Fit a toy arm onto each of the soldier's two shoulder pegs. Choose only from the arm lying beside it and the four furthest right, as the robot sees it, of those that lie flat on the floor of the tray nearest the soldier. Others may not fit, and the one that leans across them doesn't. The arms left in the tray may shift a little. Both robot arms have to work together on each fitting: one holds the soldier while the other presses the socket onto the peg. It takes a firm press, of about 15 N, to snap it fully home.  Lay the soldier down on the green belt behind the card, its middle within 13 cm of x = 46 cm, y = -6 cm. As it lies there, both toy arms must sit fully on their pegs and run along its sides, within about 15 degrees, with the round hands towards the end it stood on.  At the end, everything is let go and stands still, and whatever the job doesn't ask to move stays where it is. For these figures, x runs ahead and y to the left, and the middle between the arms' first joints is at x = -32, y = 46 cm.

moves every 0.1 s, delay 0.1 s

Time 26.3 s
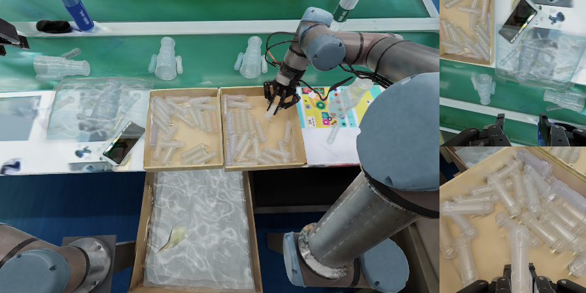C570 R551676348478588458415504552022 L400588332508584554402517488046

R487471507490472533490
R487469508491474535490
R488466509492476536490
R488465510494478537490
R489463511495480537490
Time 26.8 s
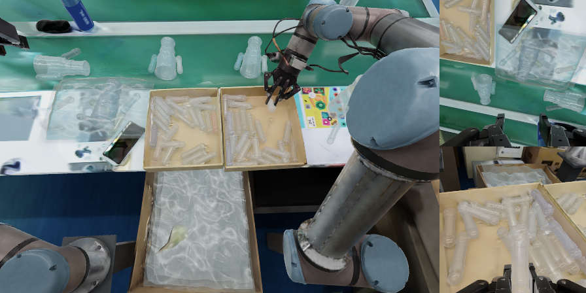C570 R547667350464573442407476528022 L400588332508584554402517488046

R489462512496482537490
R490461513498485537490
R490462514499487536490
R491462515500490535490
R492463515501492533490
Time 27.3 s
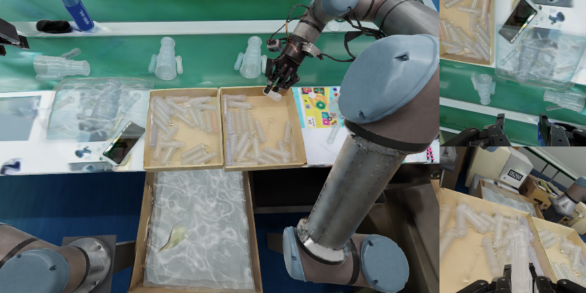C570 R544656354450554432419442513022 L400588332508584554402517488046

R493465515501494531490
R494467514502495529490
R495470514502497526490
R496473513502498524490
R496476512502499520490
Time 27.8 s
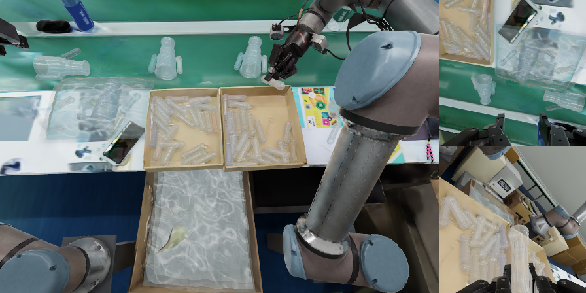C570 R542646359440538430440420508022 L400588332508584554402517488046

R497480510502499517490
R498484508502499513490
R498488506501500509490
R499492503501500506490
R499495502500500504490
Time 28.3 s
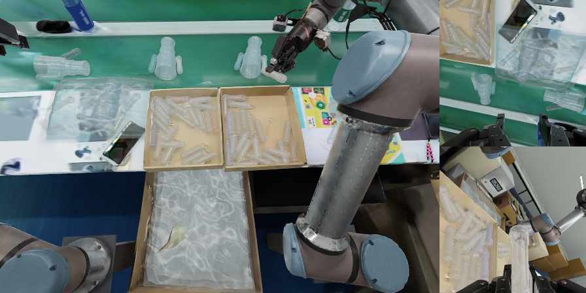C570 R542641361435530430453412506022 L400588332508584554402517488046

R500497501
hold
hold
L503501503500500499500
L512501511501499497500
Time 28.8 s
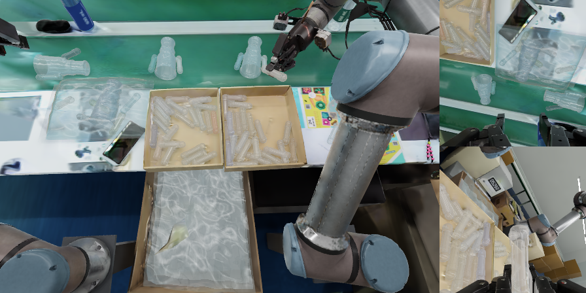C570 R542640362435529430454411506022 L400588332508584554402517488046

L526503523502497493500
L544505538503495489500
L563508551503493484500
L583512561504492480500
L603516568504490475500
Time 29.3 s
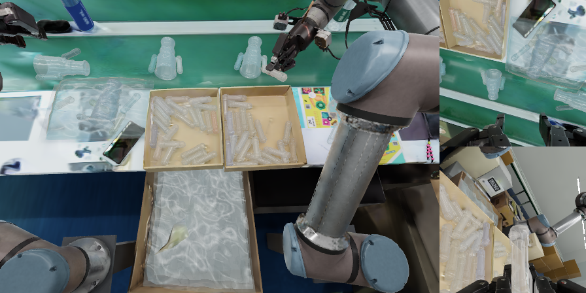C570 R542640362435529430455411506022 L412589342514581557405527484046

L585514553503492479500
L599518553502492476500
L613523550501492473500
L593520539500494478500
L610526537499493474500
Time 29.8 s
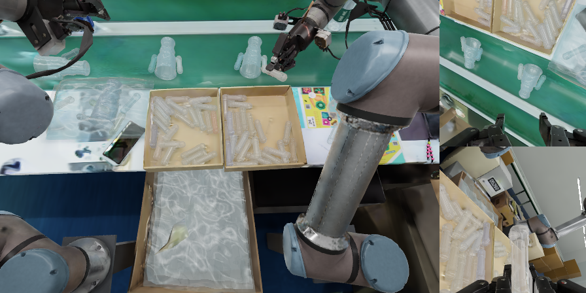C570 R542640362435529430454411506022 L442594359528574561417551477046

L625532532497493470500
L602527523497494476500
L617534517495494472500
L627540509492495469500
L603533504493496475500
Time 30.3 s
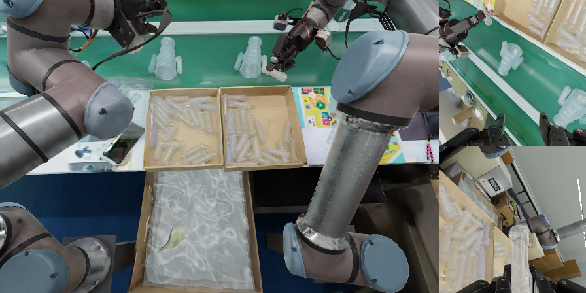C570 R542640362435529430454411506022 L475603368543566561435570470046

L614539496491496472500
L618543486489497470500
L594535486491498476500
L599540478489498475500
L598543471488499474500
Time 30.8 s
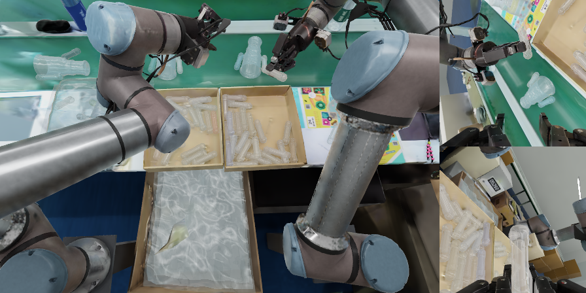C570 R542640362435529430454411506022 L508614366559557557459582461046

L600546464486499474500
L595546459485500474500
L584543459486501477500
L567536462487501481500
L548527471490501486500
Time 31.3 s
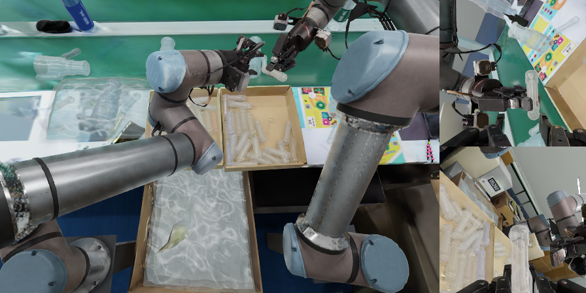C570 R542640361435529430454411506022 L536627355572547550481584449046

L531518480494501491500
L518511488496501495500
L509506494
L505503497
L502502498
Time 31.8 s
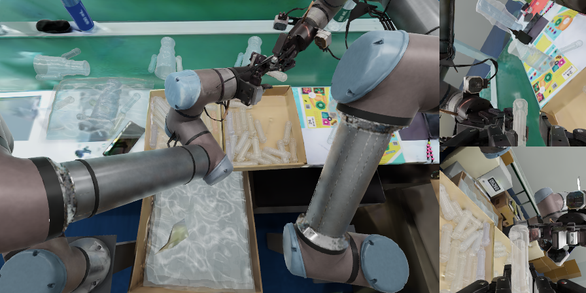C570 R542640361435529430454411506022 L543631350576544547487582445046

L501501499
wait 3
L510504505502500501500
L527512514505501501500
L536516519506502501500
L531514517506502501500
L522510512504501500500
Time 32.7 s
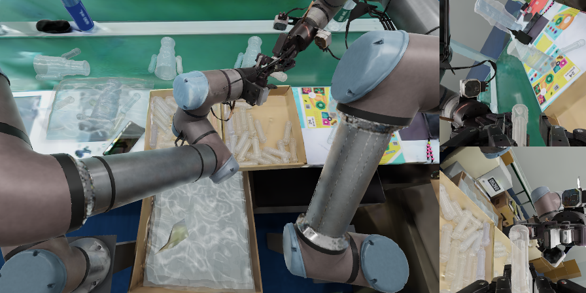C570 R542640361435529430454411506022 L549634353577543548486584447046

L512506507
L506503504
L503501502
hold
hold
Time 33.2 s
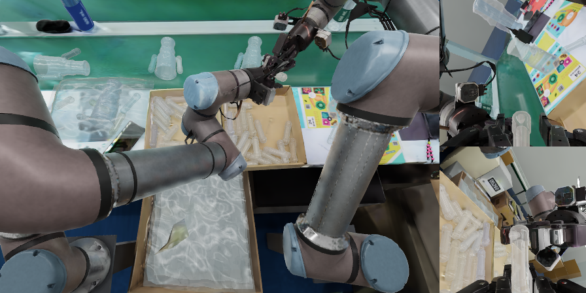C570 R542640361435529430454411506022 L553636355577542548486585449046

hold
L499500500500500500460
L499499500500500500460
L499500500500500500460
hold
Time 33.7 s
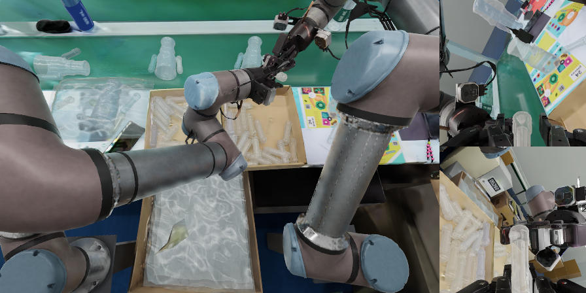C570 R542640361435529430454411506022 L553636355577542548486585449034

L499500500500500500466
L499500500500500500476
L499500500500500500476
R500500500500500500540 L499500500500500500476
R500500500500500500540
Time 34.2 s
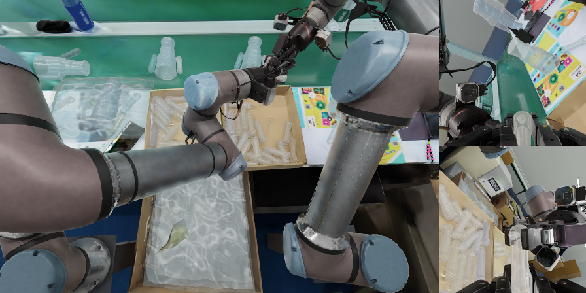C570 R542640362435529430454411506022 L553636355577542548486585449024

R503496503500500500540
R506493507500500500540
R508492508500500500540
R511490511500500500540
R512489512500500500526
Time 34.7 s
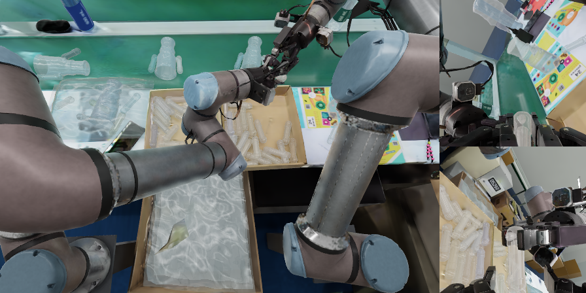C570 R543638363435529430454411506062 L552636355577542548486585449024

R511490511500500500525
R509493508499500500517
R506496505
R503498503
R502500502
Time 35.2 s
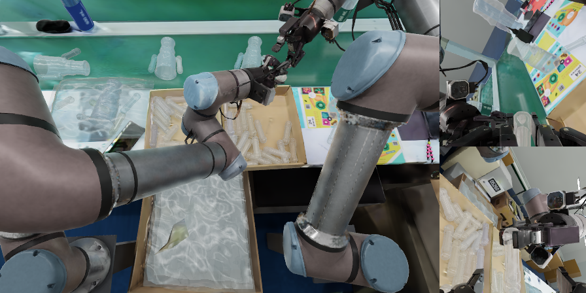C570 R546636366435529430454411506087 L552636355577542548486585449024

hold
hold
hold
R504501500502501500500
R513502502507502502500
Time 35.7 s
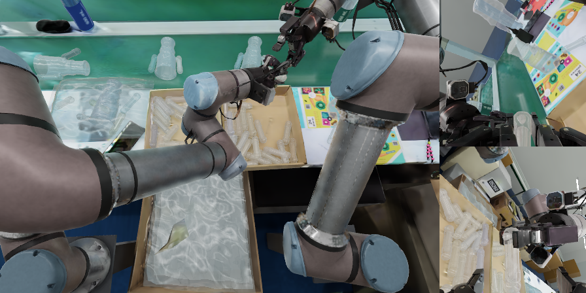C570 R546636366435529430454411506087 L552636355577542548486585449024

R528503505514504505500
R545503508523506508500
R564505509533508510500
R581507509542509511500
R595508506550509510500
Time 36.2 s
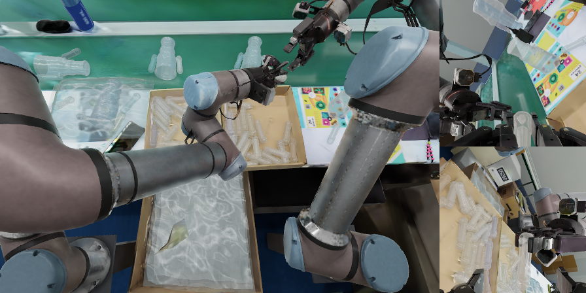C570 R558638368429537441461409490087 L552636355577542548486585449024

R606509501556508508500
R613510495560507504500
R616510487563505499500
R616511480563504494500
R612510473562502489500
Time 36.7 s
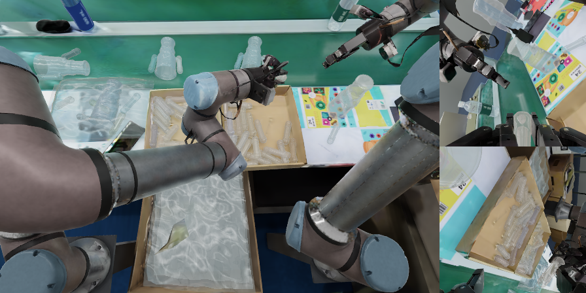C570 R592641368422558476464427442087 L552636355577542548486585449024

R605510468559500485500
R595509465554499481500
R583508464547498480500
R569507465539498480500
R555506470531498482500
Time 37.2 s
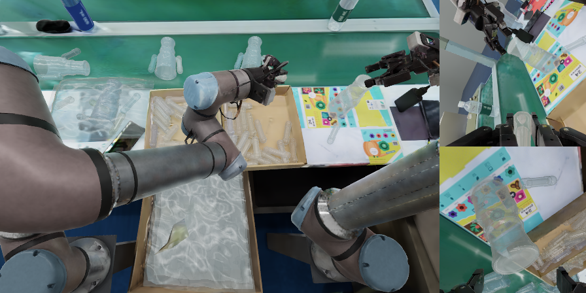C570 R621644358433573515456477413087 L552636355577542548486585449024

R539504477522499485500
R524502485514499490500
R513501491508500494500
R506500495505500497500
R502499498503500498500
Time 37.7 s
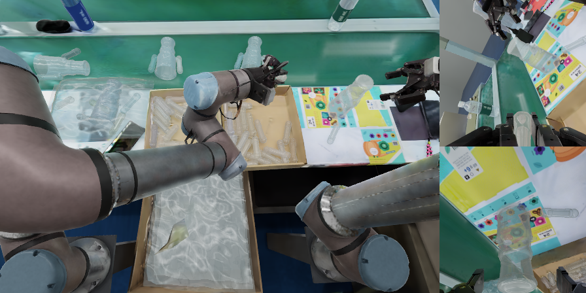C570 R631645352442576527455498411087 L552636355577542548486585449024

hold
hold
hold
hold
hold
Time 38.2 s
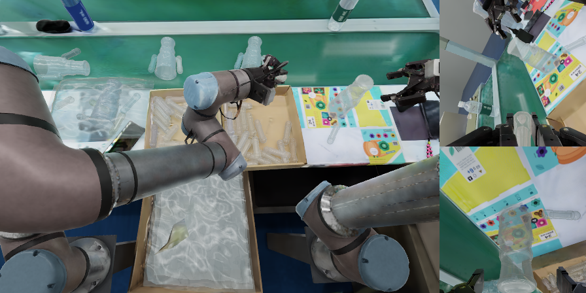C570 R631645352443577529455500411087 L552636355577542548486585449024

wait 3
R494511505
R479532515
R463553523499501500500
R458557523
R465546518
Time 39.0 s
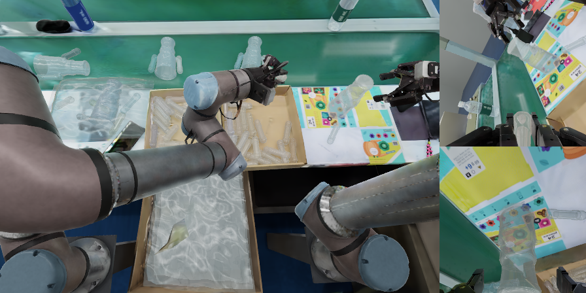C570 R626653356443577529455500411087 L552636355577542548486585449024

R475531511
R486517506
R493509503
R496505501
R498503501
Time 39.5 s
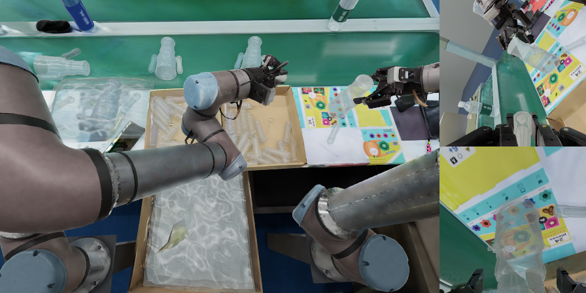C570 R620660359443577529454500411087 L552636355577542548486585449024

R499502500
hold
hold
hold
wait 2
R500499500500500501460 L500500500496496496490
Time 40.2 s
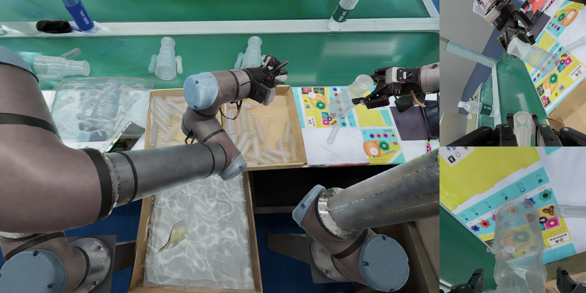C570 R620661359443577529455500411087 L552636355577542548486585449024

R500499500500500500460 L500500500492491492490
R501498500501500500460 L500500500488487488490
R501498500 L500502500485484485490
R501498500501501500460 L499502500484483483490
R500499500500500500460 L499502500483482482490
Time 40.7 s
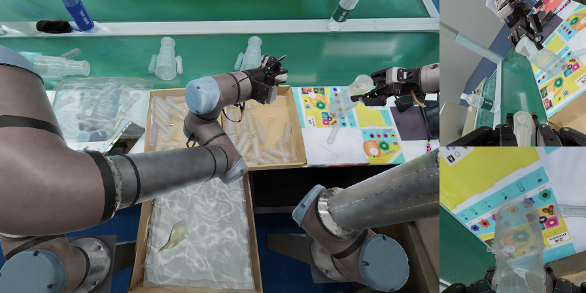C570 R620660359443577529455500411059 L553635355576539553501580440024

R500497500500500500460 L499502500485484485490
R500496500500500500460 L499502500487487487490
R500495500 L499502500490490490490
R500494500 L499502500492492492490
R500494500 L499502500494493494490
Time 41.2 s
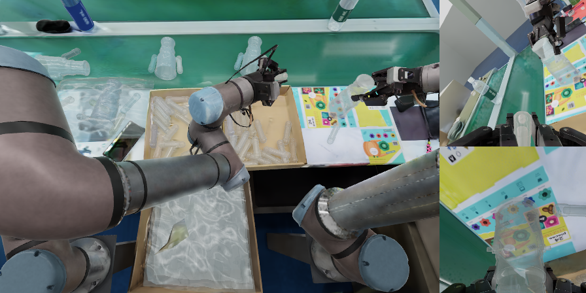C570 R620659359443577529454500411059 L553635355573536558521569431024

R500494501 L499502500494494495490
R500496501 L499502500496495496490
R500496501 L499502500496496497490
R500496500 L499502500497496497490
R500496500 L499503500497496497490
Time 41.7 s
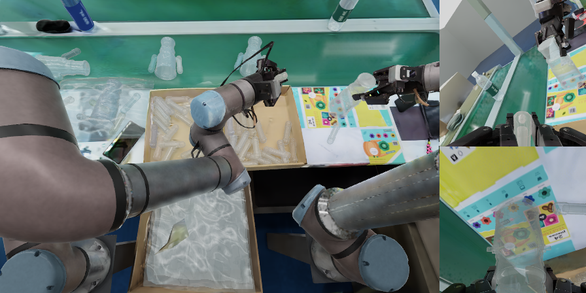C570 R620658359443577529454500411059 L553635355571535561528565429024

R500496500 L500503500497496497490
R500496500 L500503500496496497490
R500496500 L500503500496497497490
R500496500 L499502500496497496490
R500496500 L499502500496497496490
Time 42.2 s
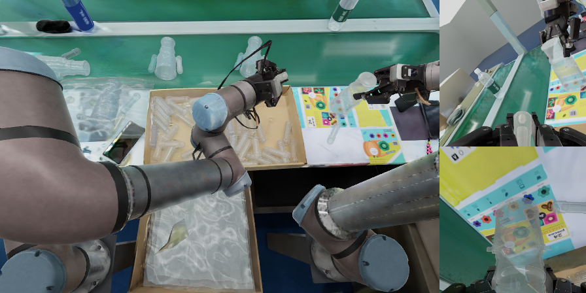C570 R620657359443577529454500411059 L553635355570535562533561428024

R500496500 L499502500497496496490
R500496501 L499502500497496497490
R500496501 L499502500497497498490
R500497501 L499502500494493494490
L499502500490490491490
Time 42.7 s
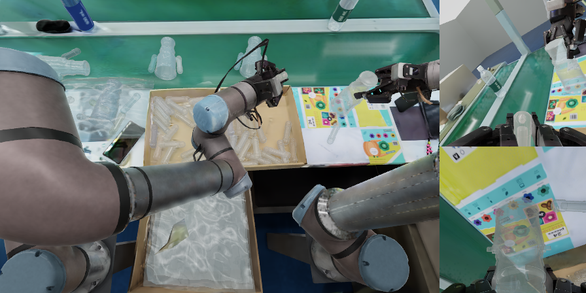C570 R620656359443577529454500411059 L553635355569534564538557428024

L499502500487486487490
L499503500485484485490
L499503500484483483490
L499503500483482483490
L499503501483482482490
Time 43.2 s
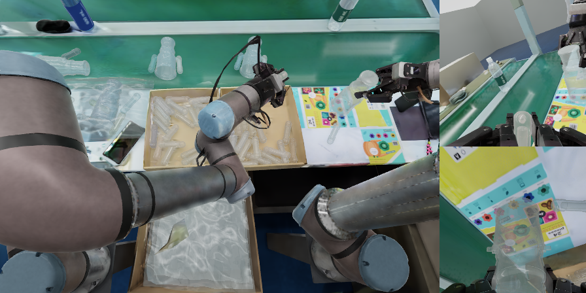C570 R620655359443577529454500411059 L552635355564533569557540428024

L499502501483481482490
L499501501487486486490
L500501500491490491490
L500501500495494495490
L500501500498497498490
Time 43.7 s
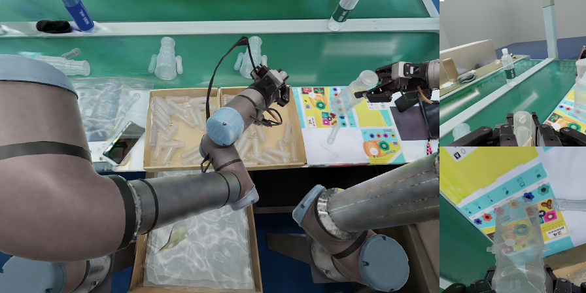C570 R620655359443577529454500411059 L552635356558534574572521433024

R496499502500501501490
R487495508499503502490
R471489517499506504490
R453480526498509507490
R435472532498511510490
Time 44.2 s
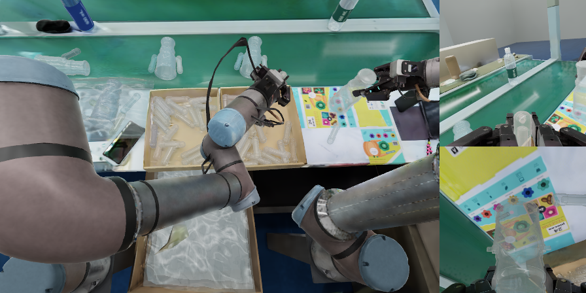C570 R616654361442576531452498412059 L552635356558534574573520434024

R419465535497513513490
R406459535496513515490
R399455531495513517490
R397454525495511518490
R403456517495510518490
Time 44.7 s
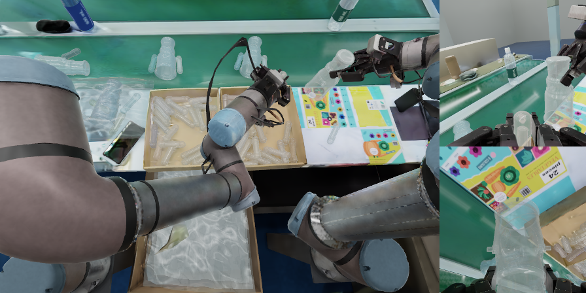C570 R590642372436568536441487420059 L552635356558534574573520434024

R415461510495507516490
R435470505496505512490
R457480502497503508490
R475488501498502505490
R487494500499501503490
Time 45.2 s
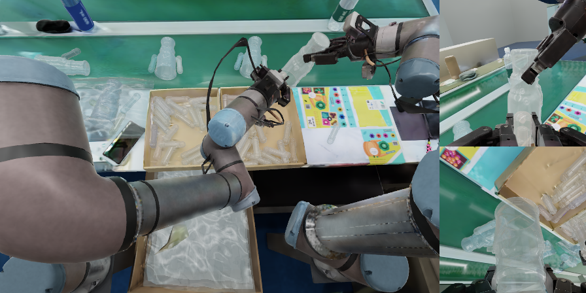C570 R569633374430561537439476425059 L552635356558535574573520434024

R494497500
R497498500
R498499500
hold
hold
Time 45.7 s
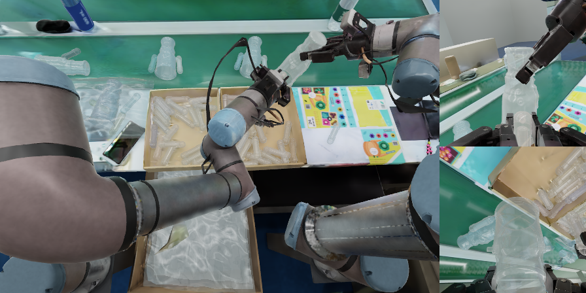C570 R568632375429560537439475425059 L552635356558534574573520434024

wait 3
L503500504499501498490
L507501508
L508501509499501497490
L510502511499501497490
L510503511499501497490
L510503512498502497490
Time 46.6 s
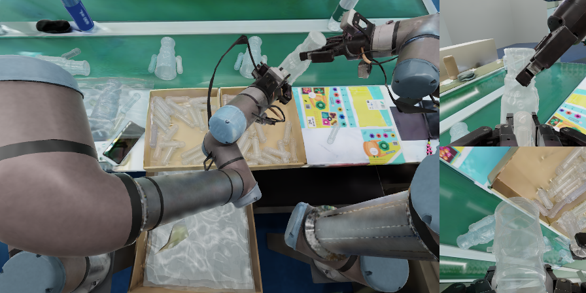C570 R567632374429560537439475425059 L554635358559534573573517433024

L508502510499501497490
L508502509
L508503508
L506502506
L506503506
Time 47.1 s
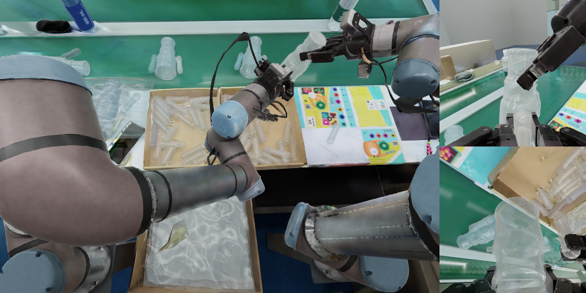C570 R568632374429560537439475425059 L556636361561533573572515433024

L506502506
L505503506
L505503506
L505503506
L505503505
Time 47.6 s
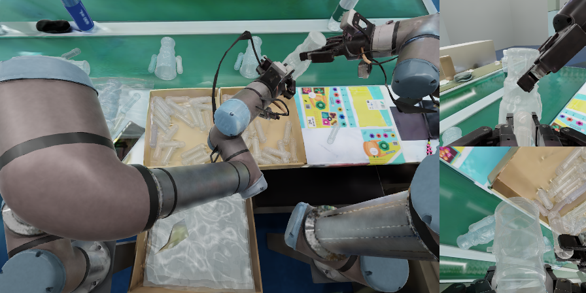C570 R568632374429560537439475425059 L558637362561533572572515433024

L504502506
L503502505
L503502505
L502502505
L502502505
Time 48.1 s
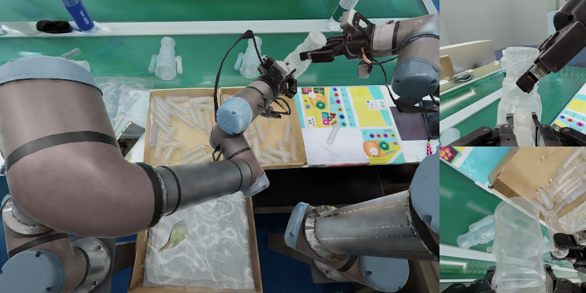C570 R568632375429560538439475425059 L559637364561533572572515433024

L502502505
L502502504
L502502504
R499501499 L503502504
R498501499 L503501504
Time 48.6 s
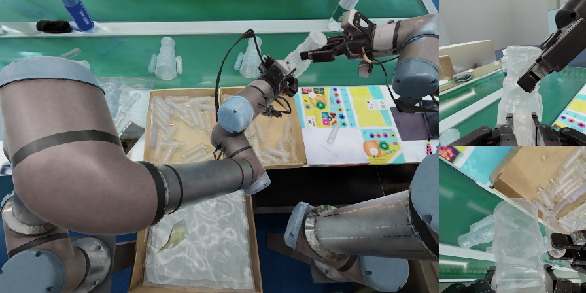C570 R568632375430560538439475425060 L560638365561533572572515433024

R498501499 L503501504
R498501499 L503501503
R498501499 L504501503
R498501499 L503500502
R498501498 L503500502
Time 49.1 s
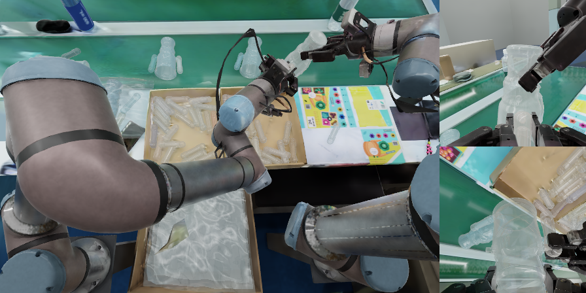C570 R568632375430560538439476425059 L560638366560533573573515433024

R497501498 L502500501
R497501498
R497501498
R497501498
R497501498
R497502498
R497502498
R497502498
R497502498
R497502498
R497502498
R497501498
R497501498 L499498498500501500526
R497502498 L497498495500501500526
R497502498 L497497495500501500526
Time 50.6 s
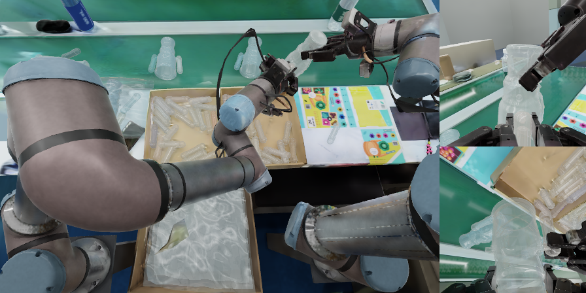C570 R568632375430560538438476425059 L561638366561533572572515433024

R497501498 L498497495500501500526
R498501499 L495494493500500500523
L493491490500500500506
L491488488
L492489490
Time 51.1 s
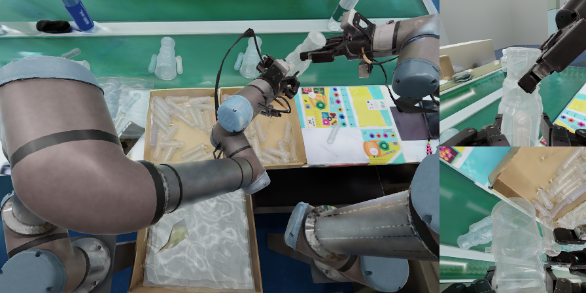C570 R568632374429560537439475425059 L559637364561533572572515432050

L491488489
L490488488
L489487486
L491489488
L490488488
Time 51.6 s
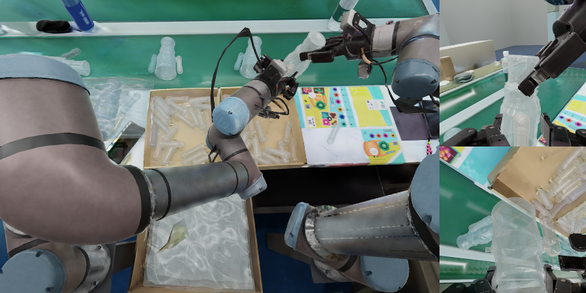C570 R568632374429560537439475425059 L556633361561533572572515432050

L490488487
L489487486
L491489489
L493492492
L496495495
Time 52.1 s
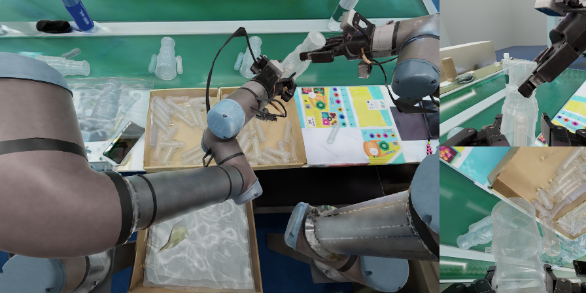C570 R568632374429560537439475425059 L553630357561533572572515432050

L498497497
L499498498
L499499498
hold
hold
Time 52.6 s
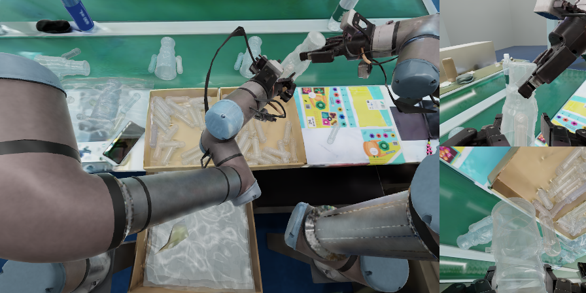C570 R568632374429560537439475425059 L553629357561533572572515432050

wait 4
R511506500501500498490
R538522498502501493490
R573543494504502487490
R607564485504502481490
R592556485503501484490
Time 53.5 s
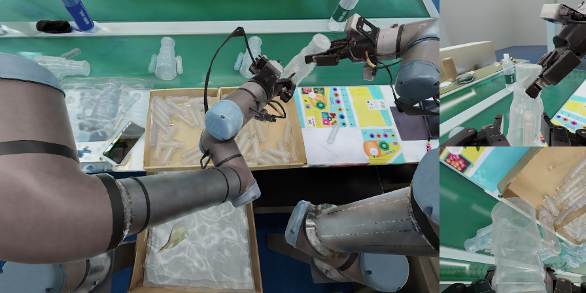C570 R579638374434564540437481425059 L553629356561533572572515432050

R603562476503501482490
R598560470502500483490
R585552471501500485490
R561539477500499489490
R537524484500499494490
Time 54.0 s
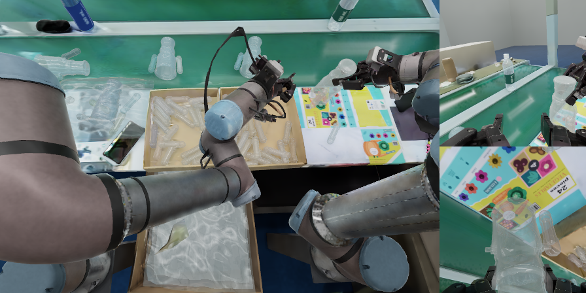C570 R608656367446573542434494425059 L553629356561533572572515432050

R519514491500500497490
R509507495
R504504498
R502502499
hold
